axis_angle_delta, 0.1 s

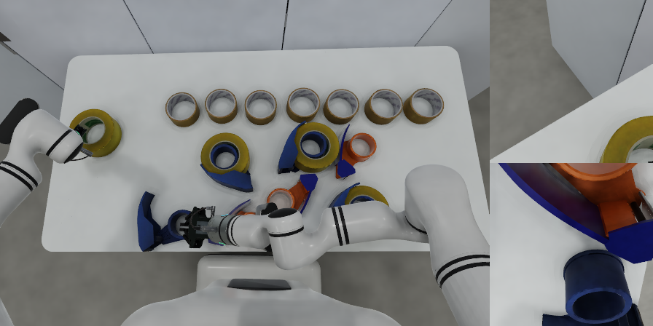R 188 191 104, 5 68 -73, -100 7 0, 0. L 403 501 94, 25 45 -86, 87 -48 0, 46. Camera 159 17 849, 24 4 -97, 1 -100 -4

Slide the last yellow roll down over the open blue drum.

right position: 0.0 0.0 0.0; rotation: 0.83 -0.53 0.18 0.1
left position: 0.3 0.3 -0.3; rotation: 0.82 -0.21 -0.53 1.8; gripper: 4.7
